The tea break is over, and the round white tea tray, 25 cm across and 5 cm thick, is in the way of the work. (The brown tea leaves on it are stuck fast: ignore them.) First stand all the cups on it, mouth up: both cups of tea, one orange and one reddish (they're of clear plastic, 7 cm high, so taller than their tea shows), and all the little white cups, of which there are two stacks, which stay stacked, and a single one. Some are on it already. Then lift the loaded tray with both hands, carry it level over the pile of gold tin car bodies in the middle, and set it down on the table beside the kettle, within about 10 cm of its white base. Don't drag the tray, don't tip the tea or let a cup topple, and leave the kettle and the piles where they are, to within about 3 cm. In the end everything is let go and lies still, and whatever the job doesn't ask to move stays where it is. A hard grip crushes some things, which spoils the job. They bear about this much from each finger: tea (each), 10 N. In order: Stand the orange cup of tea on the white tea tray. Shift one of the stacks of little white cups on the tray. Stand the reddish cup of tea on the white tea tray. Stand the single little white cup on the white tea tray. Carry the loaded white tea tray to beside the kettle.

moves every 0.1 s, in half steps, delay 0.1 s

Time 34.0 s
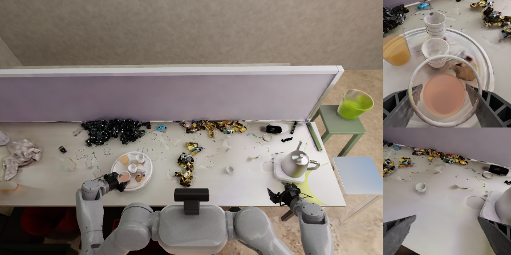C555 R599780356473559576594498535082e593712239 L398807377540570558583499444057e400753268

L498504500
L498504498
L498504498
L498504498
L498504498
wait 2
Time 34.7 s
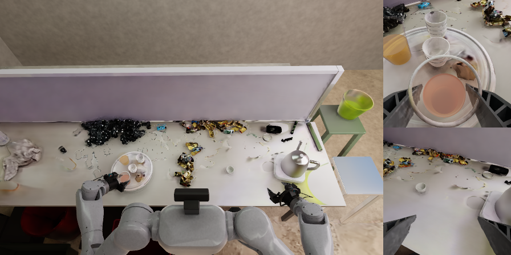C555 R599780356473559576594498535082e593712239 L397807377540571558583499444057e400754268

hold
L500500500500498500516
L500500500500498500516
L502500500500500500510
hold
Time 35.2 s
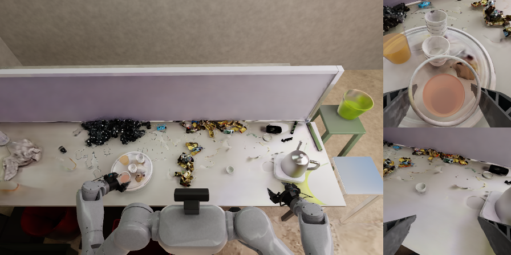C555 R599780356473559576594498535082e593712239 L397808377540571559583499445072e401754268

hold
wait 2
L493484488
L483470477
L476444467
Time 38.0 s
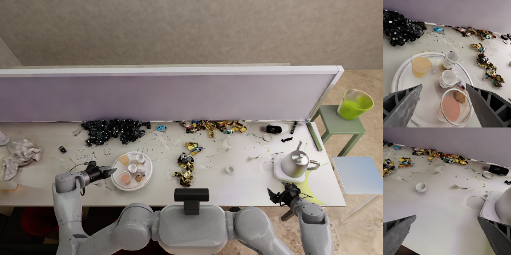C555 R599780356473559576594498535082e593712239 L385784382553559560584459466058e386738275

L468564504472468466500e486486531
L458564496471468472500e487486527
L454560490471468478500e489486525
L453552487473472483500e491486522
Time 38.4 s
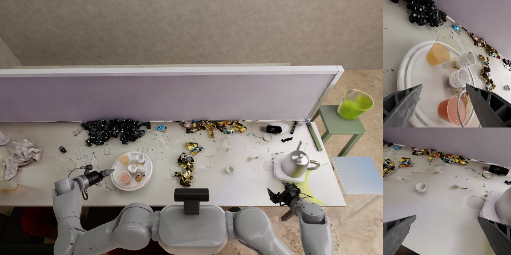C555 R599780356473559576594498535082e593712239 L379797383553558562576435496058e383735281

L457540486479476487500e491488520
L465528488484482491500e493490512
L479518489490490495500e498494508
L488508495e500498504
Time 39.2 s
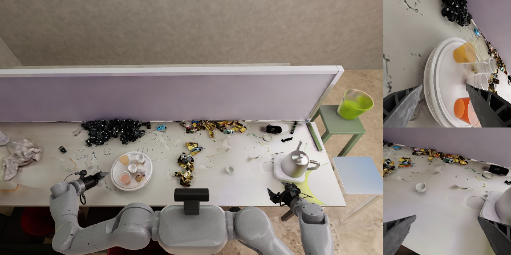C555 R599780356473559576594498535082e593712240 L370804380548562561568429518058e381733285

hold
R498502506e506500504
R489506519498496502500e519500519
R476514537496492504500e536498538
R463520554494490502500e553496559
R448528567492486502500e562494577
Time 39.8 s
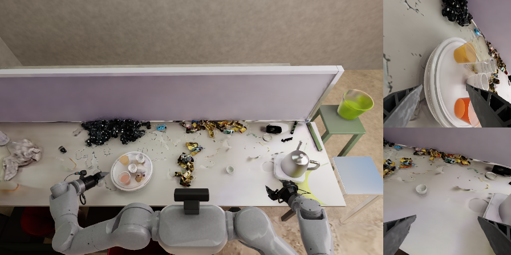C555 R597781361471560574593500537082e598712245 L370804380548563561568429518058e381733285

R434536573488482501500e567494598
R426542574486480499500e564492614
R416544572486480497500e555488625
R413548563484478493500e545486633
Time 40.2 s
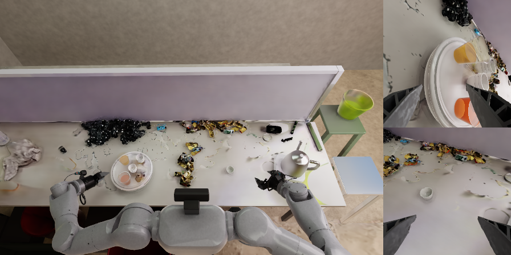C555 R585788376464566566589503546082e610710264 L370804380548563561568429518058e381733285

R411550553482478491500e533486638
R415550546483478487500e519486635
R420548534485478485500e505486626
R429544524487482485500e496488612
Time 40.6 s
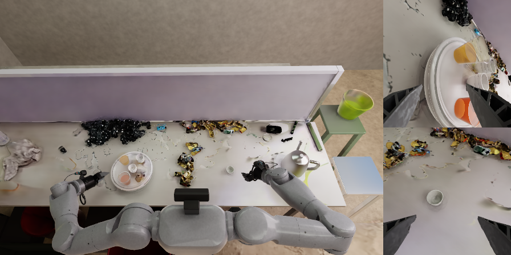C555 R569798387461575553583503556082e615707289 L370804380548563561568429518058e381733285

R441538517489484487500e491490594
R459524516493486490500e488488571
R475512513498492494500e492494544
R490508501e497498518
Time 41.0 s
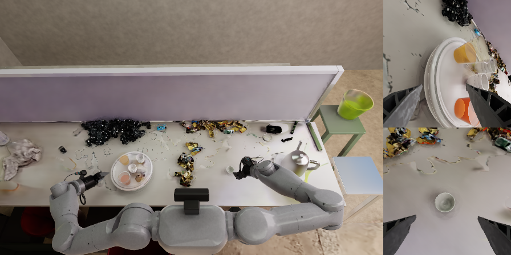C555 R559804390463581545577501564082e614705306 L370804380548563561568429518058e381733285

hold
hold
hold
hold
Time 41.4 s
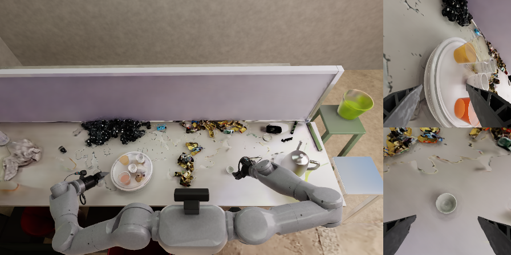C555 R558805390463582544577500564082e614705308 L370804380548563561568429518058e381733285

R496510504500500500494
R494522508500500500494
R492530504498500498488
R494524500498500498488
R492522502498498500488
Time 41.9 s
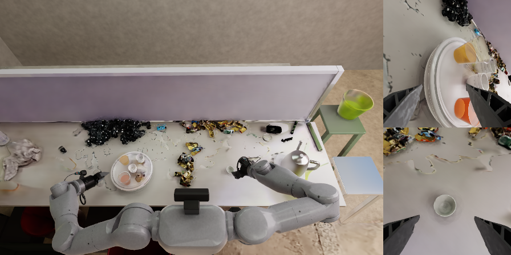C555 R557808392463582545577500564070e613705312 L370804380548563561568429518058e381733285

R492528504498500500493
R490532503
R490532503
R490530505
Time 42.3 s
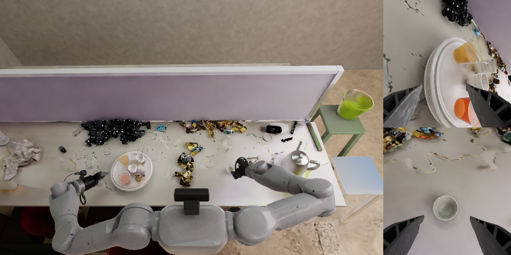C555 R555813394463582545577500564061e611706317 L370804380548563561568429518058e381733285

R490530505
R490522503
R490520507
R489522513
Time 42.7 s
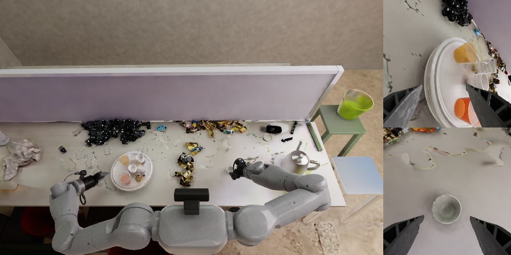C555 R554818395464582544577500564061e608708323 L370804380548563561568429518058e381733285

R487524515
R485522513
R485522513
R485522513
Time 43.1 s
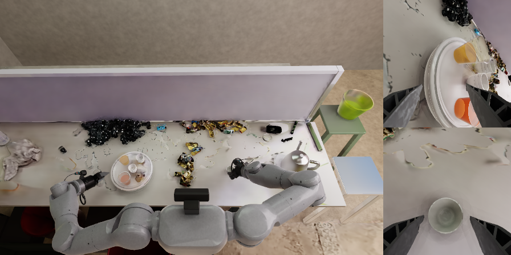C555 R552822397464582544577500564061e606710327 L370804380548563561568429518058e381733285

R490514507500498500494
R494504504500498500494
R498498504500500500488
R496498502500500502488
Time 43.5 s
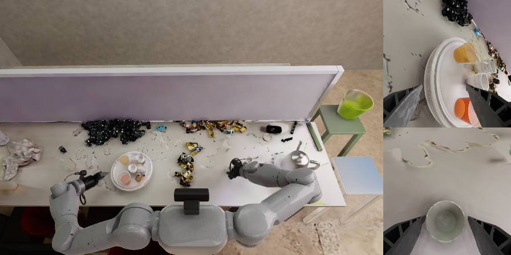C555 R551825398464582544577500564054e604712330 L370804380548563561568429518058e381733285

R496498502502500502488
R498498502502500500488
R500498502500500500488
R500498500500500500488
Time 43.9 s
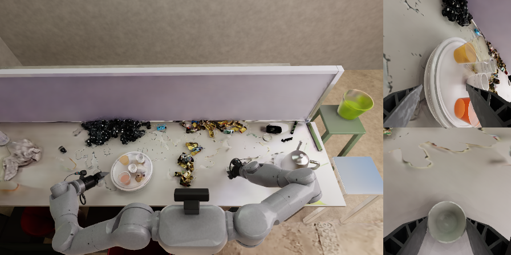C555 R551825398463582544577500564043e604712330 L370804380548563561568429518058e381733285

R500498502500500500494
R500500502500500500494
R500488502500500500494
R498474500500500500504
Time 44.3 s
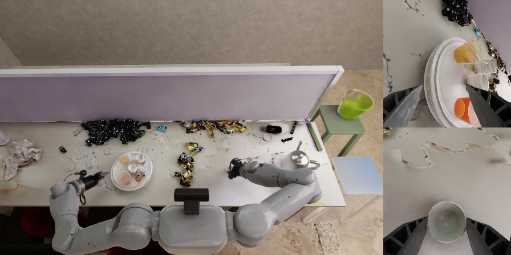C555 R551825398463582544577500564043e604712330 L370804380548563561568429518058e381733285

R500468502
R502470504
R502470502
R500468502
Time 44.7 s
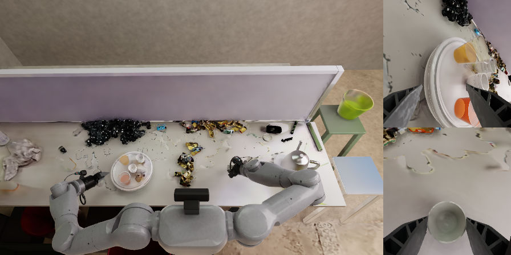C555 R551819398464582544577500564043e606709327 L370804380548563561568429518058e381733285

R500468502
R500466502
R500468502
R500468504
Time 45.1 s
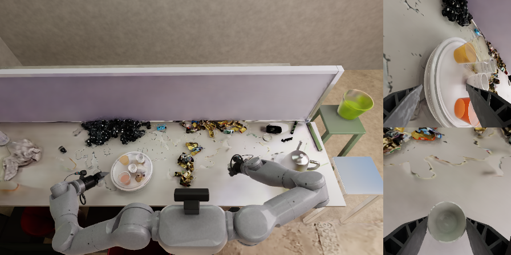C555 R551813398464582543577500564043e608707324 L370804380548563561568429518058e381733285

R500468502
R500468502
R500480502
R500492502
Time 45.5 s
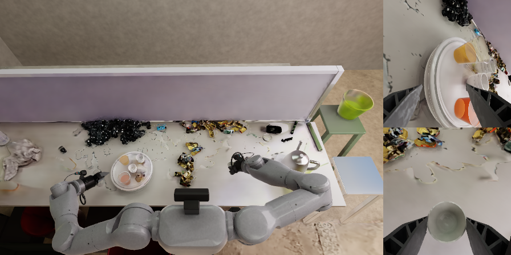C555 R551808398464582544577500564043e609705321 L370804380548563561568429518058e381733285

hold
hold
R496500504e498500504
R487500511500496498500e491500518
R473502523500494496500e482498535
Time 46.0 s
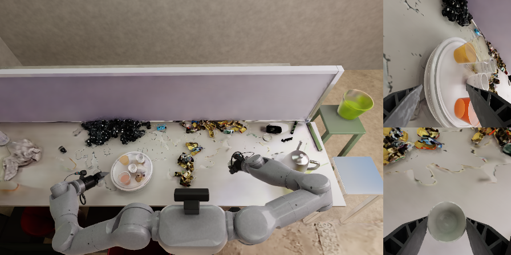C555 R550807399463582544577500564043e609705322 L370804380548563561568429518058e381733285

R454504534500490494500e471500555
R434504541500486492500e458500568
R413504545500484492500e446502579
R391502546502482494500e431504586
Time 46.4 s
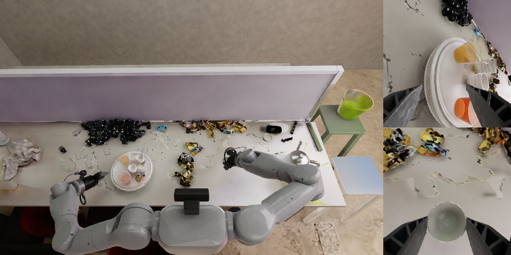C555 R541807406464584542572496569043e602705333 L370804380548563561568429518058e381733285

R367502545502480494500e417506588
R346502536502478494500e403510587
R324498525502476496500e389512582
R307498508500474498500e380514574
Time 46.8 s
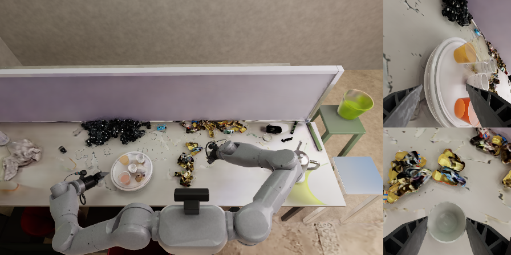C555 R515807415463584538562492578043e586706349 L370804380548563561568429518058e381733285

R294494491500474500500e370516563
R287492469500476502500e365518549
R286490449500476504500e366518535
R291488431498478506500e367518521
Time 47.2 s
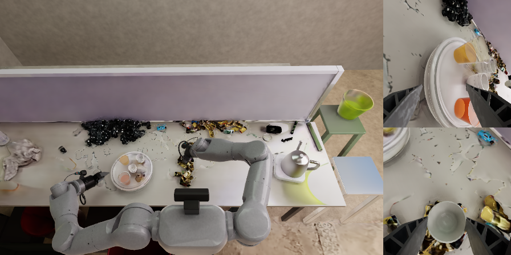C555 R475805413457584532550492587043e561709360 L370804380548563561568429518058e381733285

R302484417496478506500e373516509
R319482408496480506500e382516498
R339482405496482506500e394514490
R365484409496484506500e411512485
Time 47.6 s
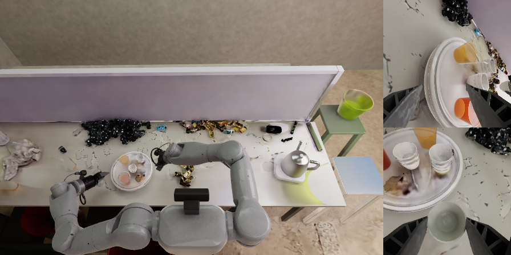C555 R438801398450583524538496592043e538711362 L370804380548563561568429518058e381733285

R392484420496488506500e427508484
R421488438496492504500e447506487
R454494460498494502500e468504490
R481498481e486502495
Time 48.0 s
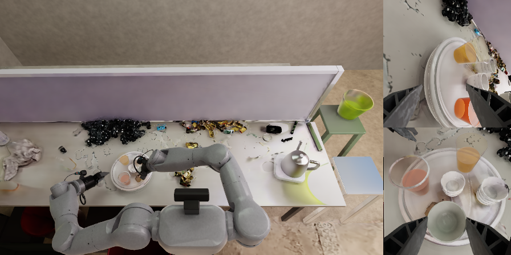C555 R419798385446582518531500595043e525713360 L370804380548563561568429518058e381733285

R494502496
hold
hold
R500502496
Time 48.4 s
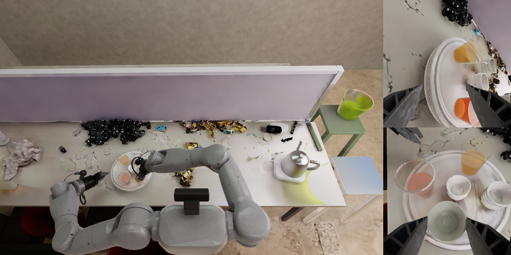C555 R418798384445582517530500595043e523713359 L370804380548563561568429518058e381733285

hold
hold
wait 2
R500512500500500500490
R500524500
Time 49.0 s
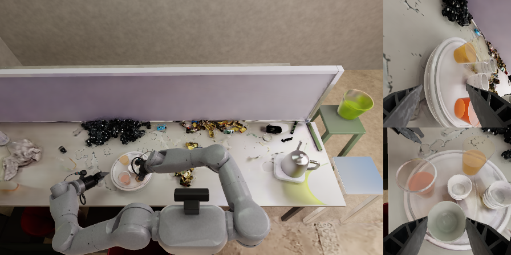C555 R418798383445582517530500595043e523713359 L370804380548563561568429518058e381733285

R502534500
R502536498
R502526498
R502524498
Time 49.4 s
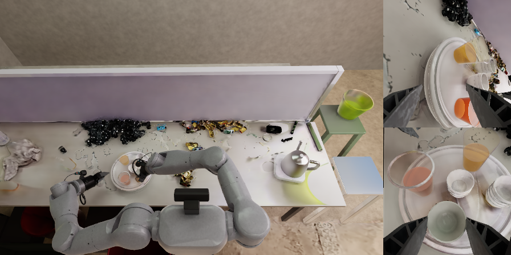C555 R417803383445582517530501595043e522716358 L370804380548563561568429518058e381733285

R502528500e500530494
R502534498e500534492
R500530496
R500522500
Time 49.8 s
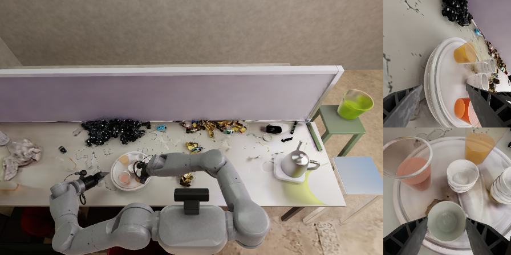C555 R418809383445582517530500595043e521721357 L370804380548563561568429518058e381733285

R500520498
R502514498
R502508498
R502504500502500500518
